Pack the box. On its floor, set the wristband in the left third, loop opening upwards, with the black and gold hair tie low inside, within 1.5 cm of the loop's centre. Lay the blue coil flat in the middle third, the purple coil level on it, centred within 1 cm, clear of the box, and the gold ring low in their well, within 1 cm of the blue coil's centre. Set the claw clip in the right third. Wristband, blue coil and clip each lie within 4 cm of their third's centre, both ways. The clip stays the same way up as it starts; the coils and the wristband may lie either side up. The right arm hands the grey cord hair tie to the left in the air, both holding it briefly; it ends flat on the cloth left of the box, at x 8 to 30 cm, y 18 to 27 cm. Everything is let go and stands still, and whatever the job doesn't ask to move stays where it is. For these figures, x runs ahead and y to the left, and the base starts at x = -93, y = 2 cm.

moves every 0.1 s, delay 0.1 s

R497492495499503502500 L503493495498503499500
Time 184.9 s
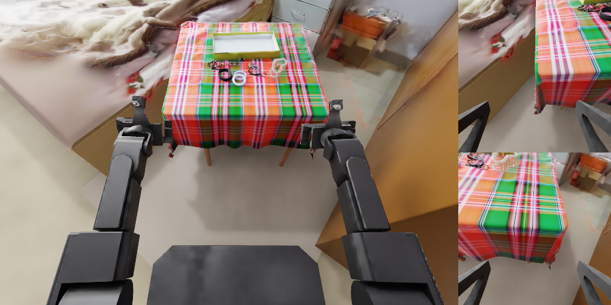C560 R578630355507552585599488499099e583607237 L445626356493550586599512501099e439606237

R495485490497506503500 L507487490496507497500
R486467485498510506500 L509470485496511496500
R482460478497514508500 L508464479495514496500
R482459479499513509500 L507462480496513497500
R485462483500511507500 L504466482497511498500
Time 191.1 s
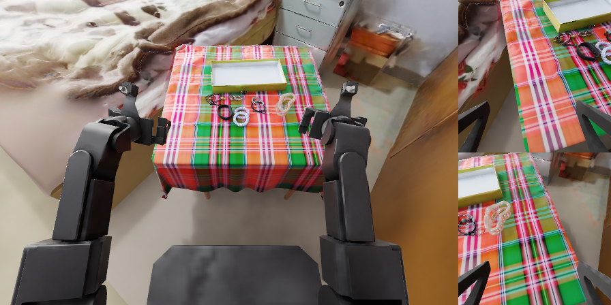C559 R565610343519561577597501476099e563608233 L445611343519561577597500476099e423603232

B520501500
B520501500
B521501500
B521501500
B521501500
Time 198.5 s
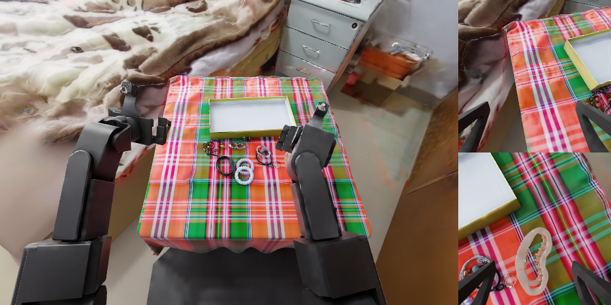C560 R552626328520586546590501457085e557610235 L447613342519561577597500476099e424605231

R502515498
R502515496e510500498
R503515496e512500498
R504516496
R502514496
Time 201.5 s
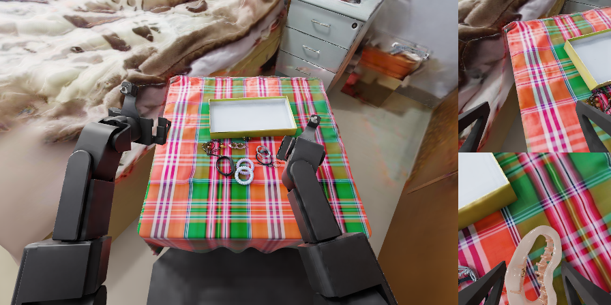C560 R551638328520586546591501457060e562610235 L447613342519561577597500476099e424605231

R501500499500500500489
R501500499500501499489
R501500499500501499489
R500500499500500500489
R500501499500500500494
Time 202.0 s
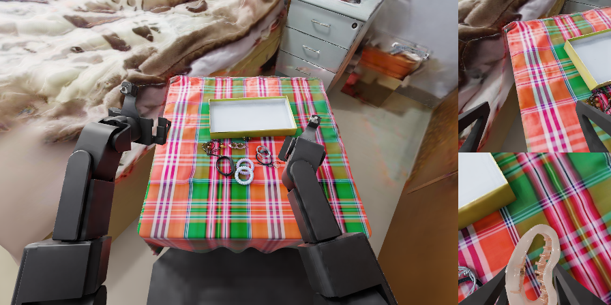C560 R552638328521586546590501457043e562610235 L447613342519561577597500476099e424605231

R500501499500500500494
R500491499500500500494
R500481499500500500505
R499464508501495499500
R498450517503491499500
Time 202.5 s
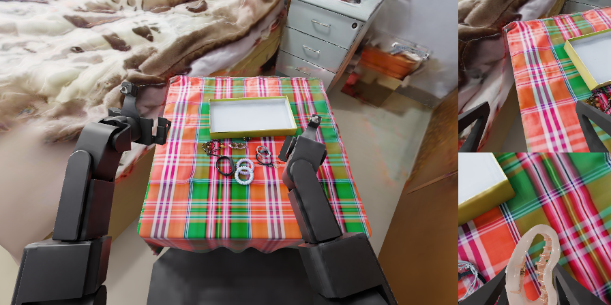C560 R551636326519588543591500458043e563610236 L447613342519561577597500476099e424605231

R499454533505490499500
R496466541506490499500
R492479539503490500500
R496491524500494499500
R498495526500494499500
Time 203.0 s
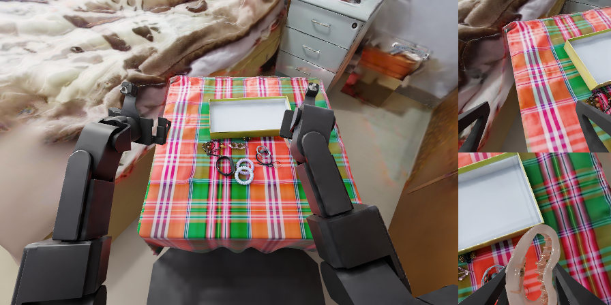C560 R548621340511587549597502474043e568607249 L447613342519561577597500476099e424605231

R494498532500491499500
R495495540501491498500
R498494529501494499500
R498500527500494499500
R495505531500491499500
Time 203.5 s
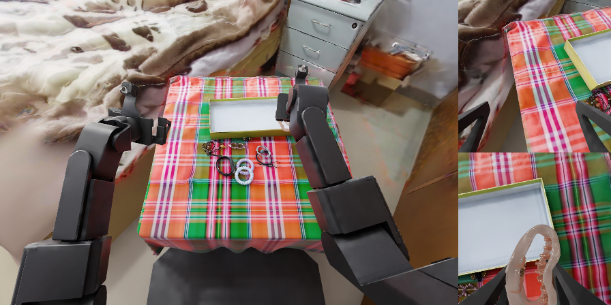C560 R544620353504586550599502489043e569602261 L447613342519561577597500476099e424605231

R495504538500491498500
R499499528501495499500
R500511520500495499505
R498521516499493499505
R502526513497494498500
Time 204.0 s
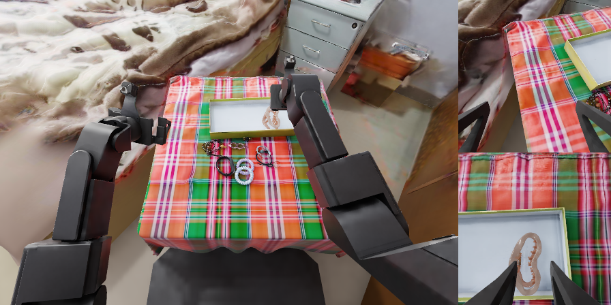C560 R540624366497586552600502503036e569597270 L447613342519561577597500476099e424605231

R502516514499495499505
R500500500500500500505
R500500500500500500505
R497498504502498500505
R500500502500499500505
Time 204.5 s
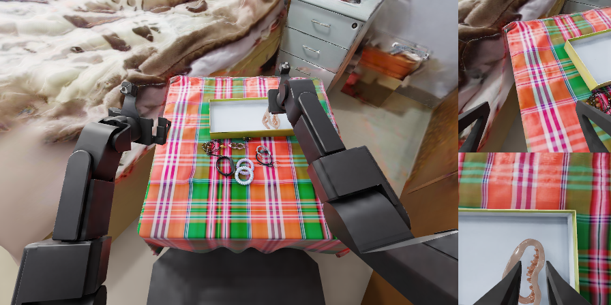C560 R539630369494586550600502508026e570596272 L447613342519561577597500476099e424605231

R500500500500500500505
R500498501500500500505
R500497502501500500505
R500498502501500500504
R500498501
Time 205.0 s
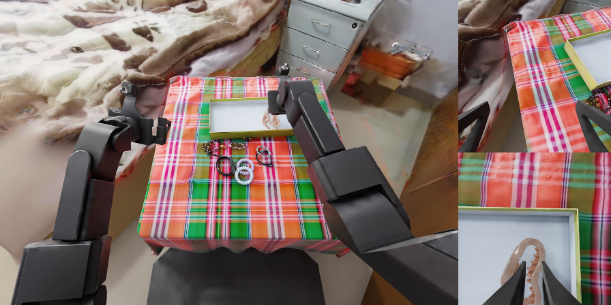C560 R539631369494586550600502508016e570596272 L447613342519561577597500476099e424605231

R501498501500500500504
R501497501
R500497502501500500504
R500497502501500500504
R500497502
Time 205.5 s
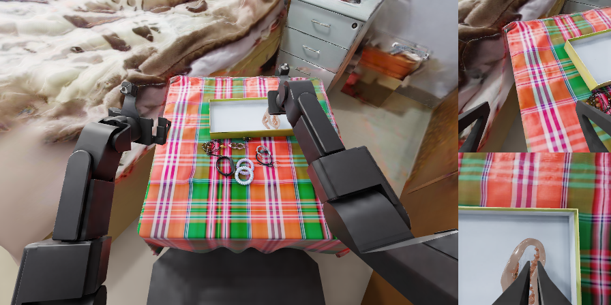C560 R539631369494586550600502508006e570596272 L447613342519561577597500476099e424605231

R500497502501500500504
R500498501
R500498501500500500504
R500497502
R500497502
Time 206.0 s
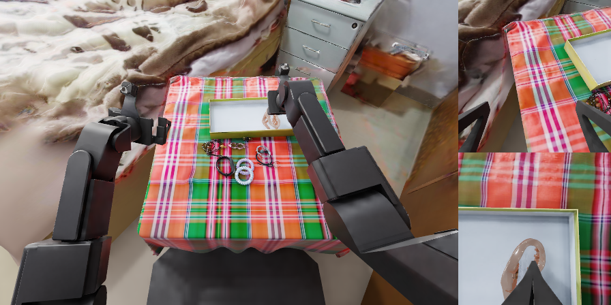C560 R539631369494586550600502508000e570596272 L447613342519561577597500476099e424605231

hold
R500492501500500500514
R501486501500500500506
R498482499502504499540
R496479498503508499536
R489486496503506500540
R482493494502503501540
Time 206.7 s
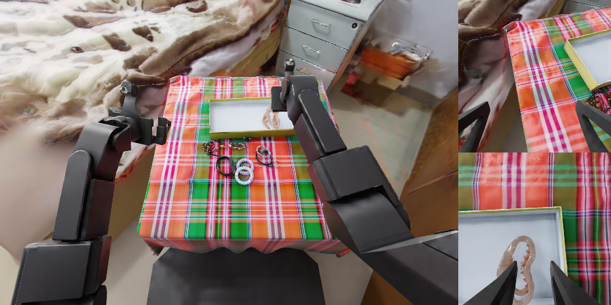C560 R542626368501587550600499500043e570596272 L447613342519561577597500476099e424605231

R481499491500502502535
R485500491500502501519
R488498494501502501506
R488498496
R489498497e498500501
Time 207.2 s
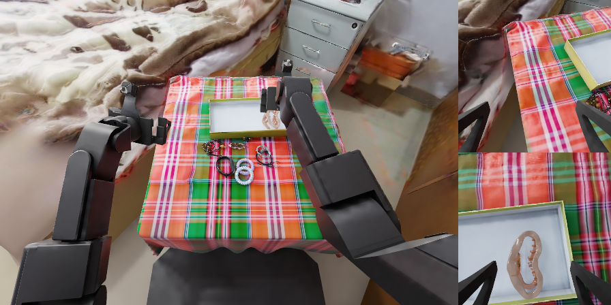C560 R540625366503587550600500494083e566597270 L447613342519561577597500476099e424605231

R491498498e500499501
R493498499
R497497501
R498497501
R498497501
R498497501
R498497501
R498497500
R498497500
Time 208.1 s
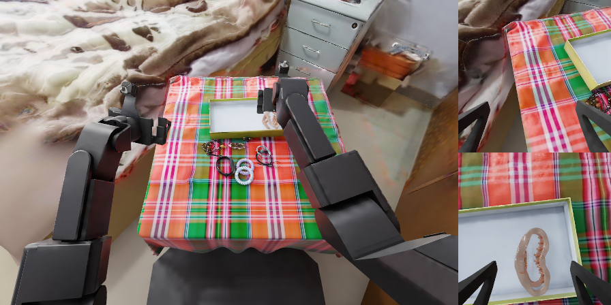C560 R537626365502587550600500495083e566597270 L447613342519561577597500476099e424605231

R498498500
hold
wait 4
R500509499
R501518499
R501519496
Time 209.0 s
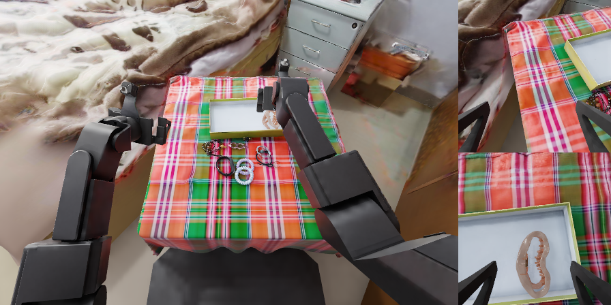C560 R537625366502585553600501495083e566597270 L447613342519561577597500476099e424605231

R501522494497500499500
R500520496
R499519496
R498518495497500501500
R497515496e502499501
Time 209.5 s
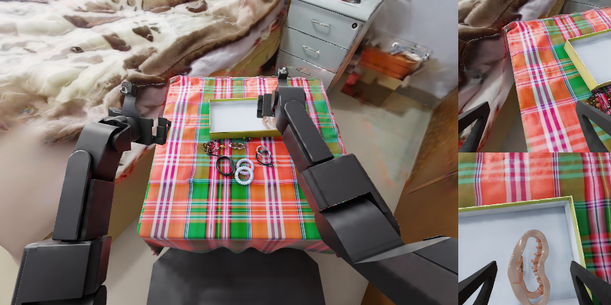C560 R538631366503585553600500494083e566598269 L447613342519561577597500476099e424605231

R497513497e502499502
R501512498
R505512499
R504512499
R504509498
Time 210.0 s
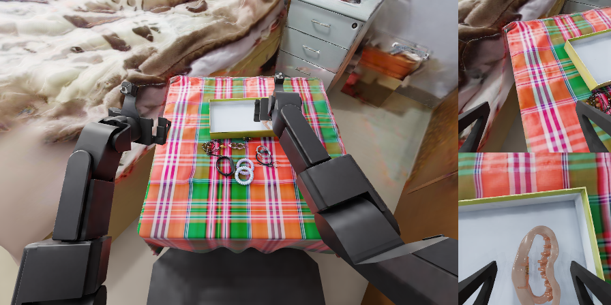C560 R536635365502585552600501495083e566598269 L447613342519561577597500476099e424605231

R503506498
R502505499
R502505499
R502505499
R502504499
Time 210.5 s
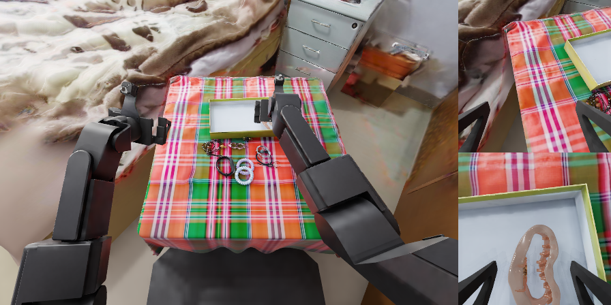C560 R536636365502586552600501495083e566598269 L447613342519561577597500476099e424605231

R502504499
R502503499
R502502499
R502502499
R501502499
R501502499
R501502499
R501502499
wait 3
R501501500500500500494
R501501500500500500494
R501501500500500499489
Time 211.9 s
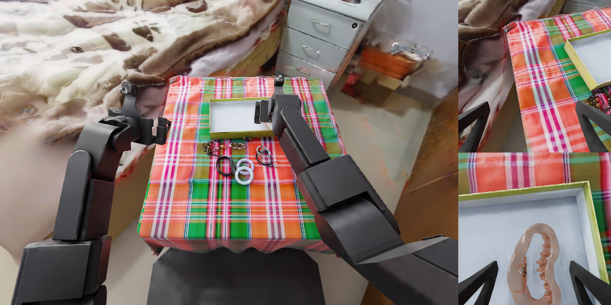C560 R536637365502586551600501495079e566598269 L447613342519561577597500476099e424605231

R501500500500500499489
R501500500500500500489
R501499500500500500489
R501499500500500500489
R501499501500500500489
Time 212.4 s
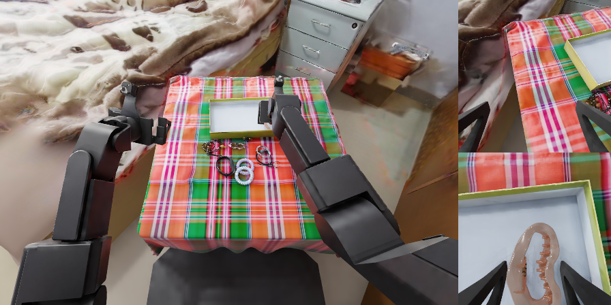C560 R536637365502586551600501495057e566598269 L447613342519561577597500476099e424605231

R501499501500501500489
R501499501500501500489
R500499501500500500489
R500499501500500499489
R500499501500500499489
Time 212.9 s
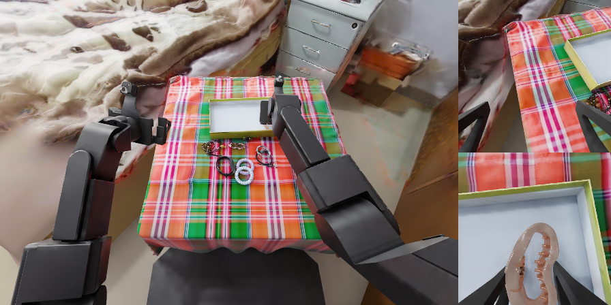C560 R536637365502586551600501495044e566598269 L447613342519561577597500476099e424605231

R501499500500500500494
R501499500500500500489
R501499500500500500494
R501499500500500500494
R503492503500500500494
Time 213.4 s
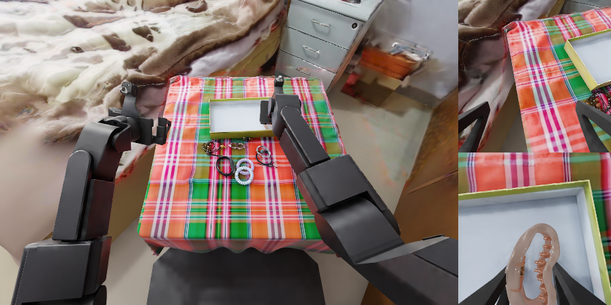C560 R536637365502586551600501495043e566598270 L447613342519561577597500476099e424605231

R505484505500500500505
R509481512
R512483517
R512483519503501499500
R509491513
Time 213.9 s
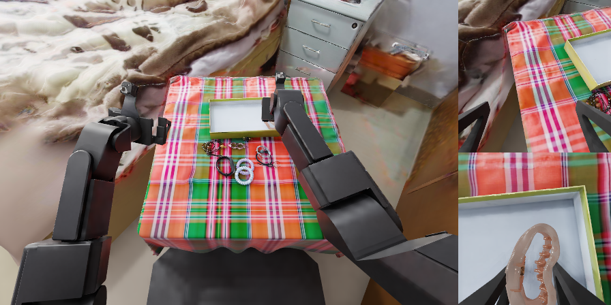C560 R537634366501587549600501496043e567597271 L447613342519561577597500476099e424605231

R507502506
R506505504
R505505504
R505504504
R504504504
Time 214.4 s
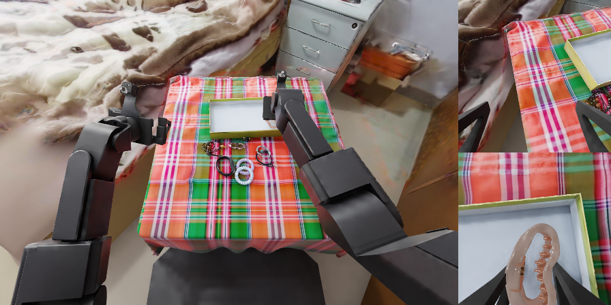C560 R538637368502587550600500496043e567596272 L447613342519561577597500476099e424605231

R503502504
R502500503
R502500502
R502500502
R502500502
R502500502
R502500502
R502500502
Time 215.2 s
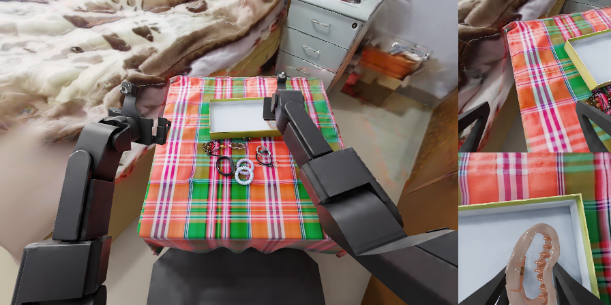C560 R539637368502586550600500496043e567596272 L447613342519561577597500476099e424605231

hold
hold
hold
R500500500500500500518
R500500500500500500518
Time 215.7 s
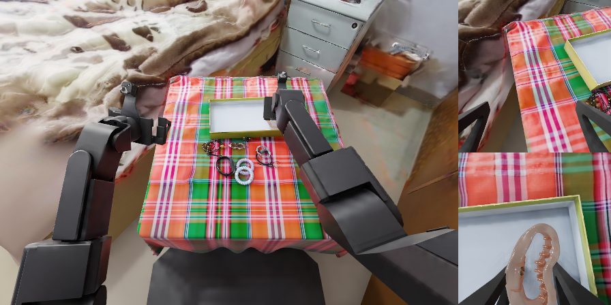C560 R539637369502586550600500495043e567596273 L447613342519561577597500476099e424605231

R499499500501500500512
R498496501
R498496501
R498495502
R498495502
R500485504
R502476506
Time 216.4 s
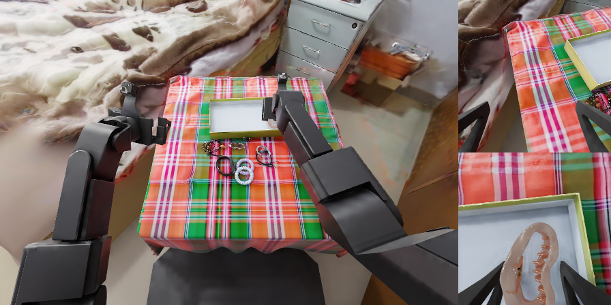C560 R540638369503587550600500495059e567596273 L447613342519561577597500476099e424605231

R502466508502498500500
R503457510504496499500
R503458506504489498500
R500465500503482498500
R500472494502480497494
